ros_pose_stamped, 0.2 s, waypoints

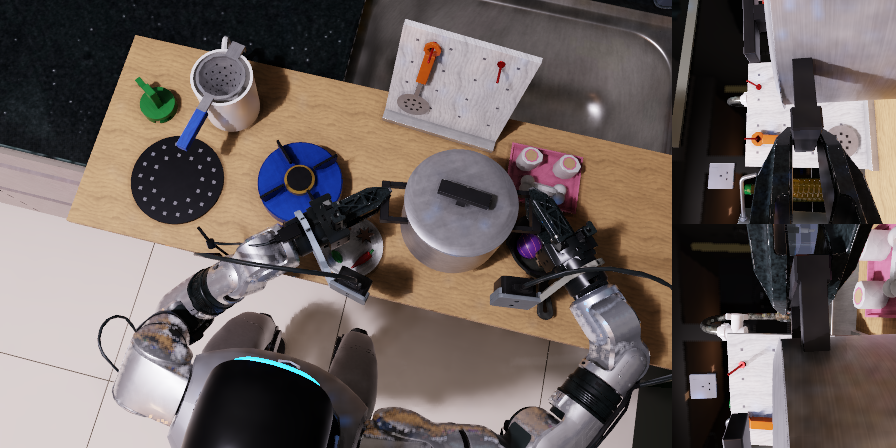R 347 -232 135, 74 67 -7, -6 -3 -100, 14. L 295 -46 130, 69 -72 -1, -3 -2 -100, 14. Camera 66 -52 848, 24 7 -97, 29 -96 0
right_pose: {position: {x: 0.3468, y: -0.2322, z: 0.1353}, orientation: {x: -0.667, y: 0.302, z: -0.270, w: 0.626}}
right_gripper: {position: 0.0140}
left_pose: {position: {x: 0.2952, y: -0.0464, z: 0.1303}, orientation: {x: -0.277, y: 0.654, z: -0.658, w: 0.250}}
left_gripper: {position: 0.0143}

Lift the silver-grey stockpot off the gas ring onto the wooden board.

right_pose: {position: {x: 0.3448, y: -0.2333, z: 0.1276}, orientation: {x: -0.657, y: 0.288, z: -0.280, w: 0.638}}
right_gripper: {position: 0.0000}
left_pose: {position: {x: 0.2922, y: -0.0505, z: 0.1213}, orientation: {x: -0.256, y: 0.644, z: -0.670, w: 0.265}}
left_gripper: {position: 0.0000}
